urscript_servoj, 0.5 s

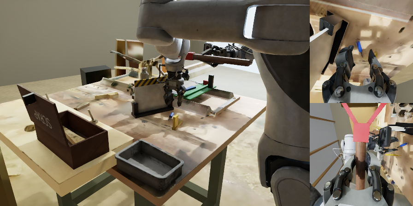R joints -141 23 116 -116 84 -36 20, 404 -115 239, 43 90 1, 1 1 -100, 26. L joints -10 -69 17 -85 1 -13 -69, 420 57 61, 0 -5 -100, -97 -24 1, 34. Camera -155 789 427, 64 -67 -37, -73 -69 0
servoj([-2.4541, 0.4013, 2.0220, -2.0262, 1.4622, -0.6329, 0.3520]) # right
rq_move(201) # right
servoj([-0.1720, -1.2084, 0.2947, -1.4874, 0.0176, -0.2207, -1.1965]) # left
rq_move(183) # left

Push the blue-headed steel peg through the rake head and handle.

rq_move(255) # right
servoj([-0.1170, -1.2476, 0.3261, -1.3989, 0.0734, -0.2492, -1.1314]) # left
